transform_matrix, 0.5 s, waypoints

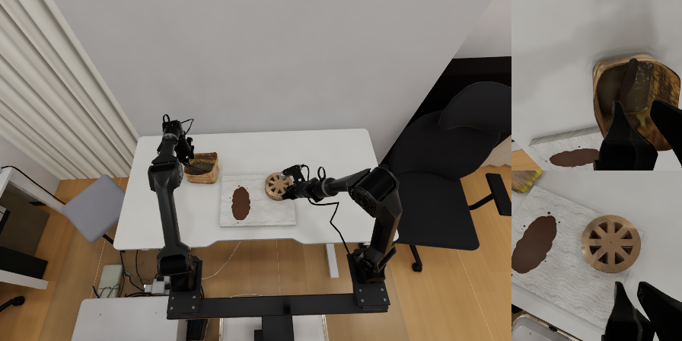R 305 -92 161, 43 22 -87, 41 -91 -3, 22. L 491 353 126, -4 -7 -100, 96 -28 -2, 37. Camera -189 45 1166, 51 1 -86, -3 -100 -3
right matrix: 0.804 0.407 0.432 0.305 0.343 -0.913 0.221 -0.092 0.485 -0.030 -0.874 0.161; gripper: 0.022
left matrix: 0.275 0.961 -0.045 0.491 0.958 -0.277 -0.073 0.353 -0.082 -0.023 -0.996 0.126; gripper: 0.037

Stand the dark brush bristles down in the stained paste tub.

right matrix: 0.805 0.409 0.429 0.306 0.343 -0.912 0.224 -0.093 0.483 -0.033 -0.875 0.161; gripper: 0.021
left matrix: 0.253 0.967 -0.026 0.495 0.964 -0.254 -0.075 0.358 -0.079 -0.006 -0.997 0.115; gripper: 0.038
